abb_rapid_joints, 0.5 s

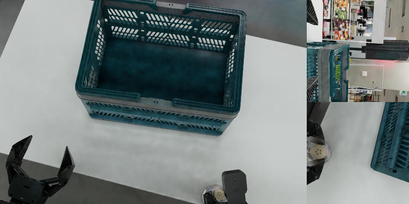R joints 23 -40 3 -135 -59 71 -26, 306 -225 129, 43 16 -89, 36 -93 1, 28. L joints 48 20 -10 -117 8 -30 15, 325 224 270, 100 -5 2, -5 -100 5, 94. Camera 168 -75 1153, 32 8 -94, 25 -97 0
T_ROB_R: MoveAbsJ [23.0,-39.9,2.9,-134.7,-58.9,70.9,-26.1], vmax, fine, tool0;
T_ROB_R: g_MoveTo 27.5;
T_ROB_L: MoveAbsJ [48.5,20.4,-9.6,-116.8,8.4,-30.3,14.6], vmax, fine, tool0;
T_ROB_L: g_MoveTo 94.2;

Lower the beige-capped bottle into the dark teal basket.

T_ROB_R: MoveAbsJ [22.1,-38.4,-0.4,-137.0,-63.6,75.7,-29.1], vmax, fine, tool0;
T_ROB_R: g_MoveTo 0.0;
